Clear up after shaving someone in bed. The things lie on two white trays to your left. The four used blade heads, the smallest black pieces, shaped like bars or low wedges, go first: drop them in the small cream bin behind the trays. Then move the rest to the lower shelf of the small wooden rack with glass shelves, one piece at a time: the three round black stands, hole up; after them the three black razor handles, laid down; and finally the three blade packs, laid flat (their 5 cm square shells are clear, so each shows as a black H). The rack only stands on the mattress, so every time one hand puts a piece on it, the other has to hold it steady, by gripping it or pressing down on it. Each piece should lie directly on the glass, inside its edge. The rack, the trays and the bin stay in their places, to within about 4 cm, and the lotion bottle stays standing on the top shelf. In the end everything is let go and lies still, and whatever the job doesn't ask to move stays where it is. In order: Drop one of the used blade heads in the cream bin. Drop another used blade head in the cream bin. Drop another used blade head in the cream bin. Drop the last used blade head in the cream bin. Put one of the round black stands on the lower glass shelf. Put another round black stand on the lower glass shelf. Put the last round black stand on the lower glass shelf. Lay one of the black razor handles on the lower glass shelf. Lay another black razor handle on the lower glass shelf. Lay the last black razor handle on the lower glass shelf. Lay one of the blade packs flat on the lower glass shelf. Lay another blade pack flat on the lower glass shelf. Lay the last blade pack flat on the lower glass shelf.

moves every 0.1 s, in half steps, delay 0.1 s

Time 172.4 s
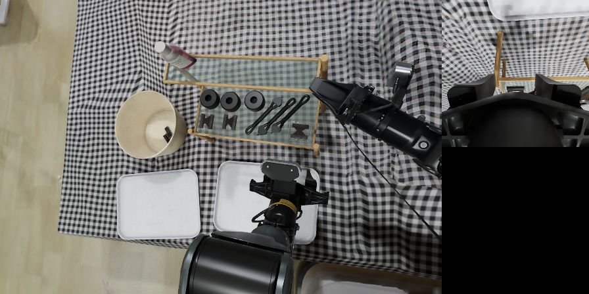C571 R496644297419501558499400500009 L484685258510580559402500517059

hold
L498504498
L498502498
hold
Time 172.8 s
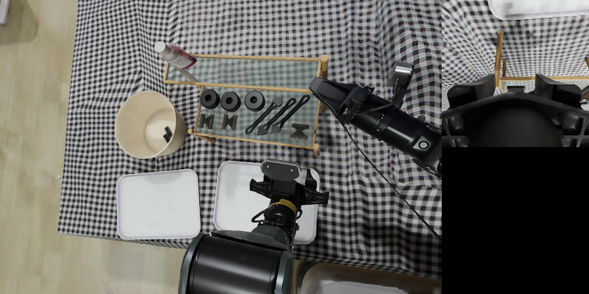C571 R496644297419501558499400500009 L484685258511580559402500518059

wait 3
R502500500498500500540
R504500501498500500540
R502494500500500502531
R502482498504498503511
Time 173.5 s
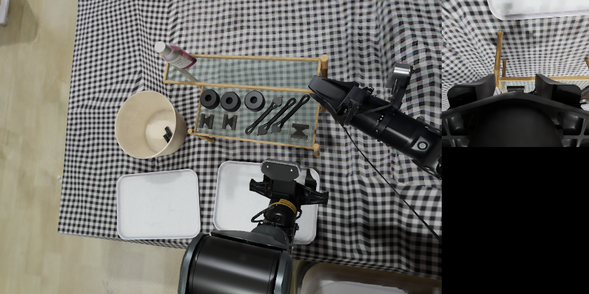C571 R495645297419503558498400501043 L484685258511580559402500518059

R515482490
R528484484
R547478472505498505500
R564466468505500507500
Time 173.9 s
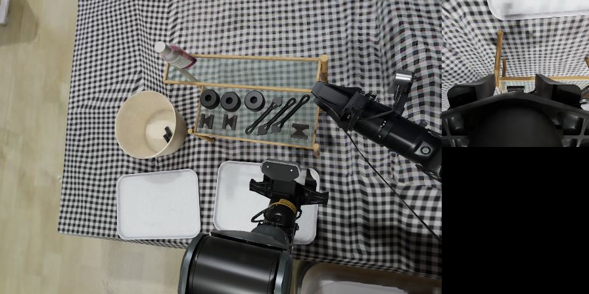C571 R498649294418506557495400503049 L484685258511580559402500518059

R568462467505502509500
R567462469505502509500
R550462480505502509500
R535464487507502509500
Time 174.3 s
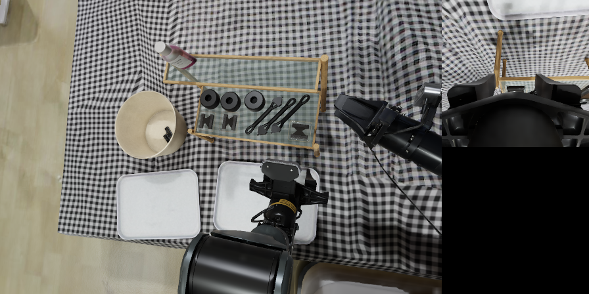C571 R507648287418507557494400504049 L484685258511580559402500518059

R518466498505502509500
R508468503505502509500
R507472505505500509500
R507474505505500509500
